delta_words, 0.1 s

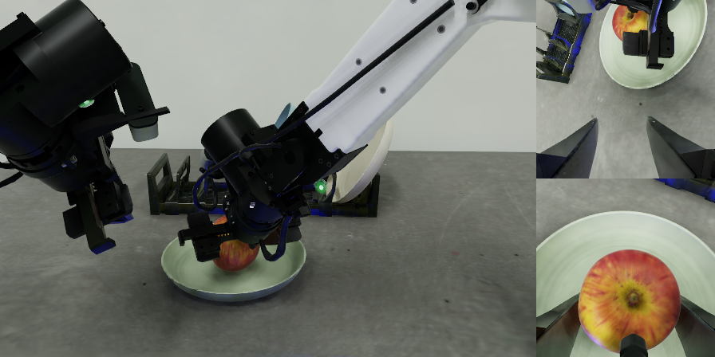R -44 304 551, -27 72 64, 92 -1 40, 67. L -155 187 435, 17 70 69, 38 60 -70, 38. Camera 345, 0 35 94, 100 0 0

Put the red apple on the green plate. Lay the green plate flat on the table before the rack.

R left 1 down 8 tipaway 0 close 11 L right 0 tipaway 0 open 1
